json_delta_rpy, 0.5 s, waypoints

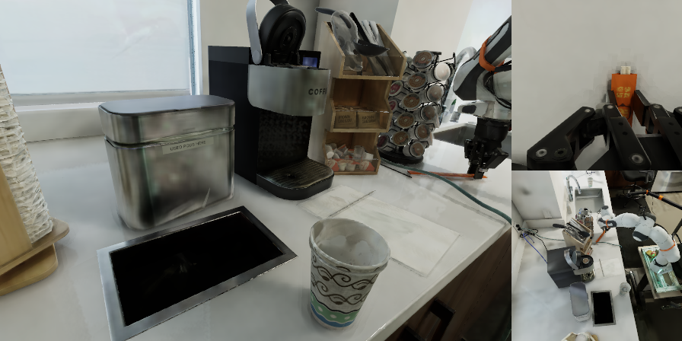R 479 -468 17, -3 -3 -100, -79 61 1, 25. Camera 277 486 319, 74 -53 -41, -57 -82 5

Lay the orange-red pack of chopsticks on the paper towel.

{"arm": {"position": {"x": 34.9, "y": 46.4, "z": 0.9}, "rotation": {"roll": -0.6, "pitch": -0.1, "yaw": -0.7}, "grip": 0.00}}
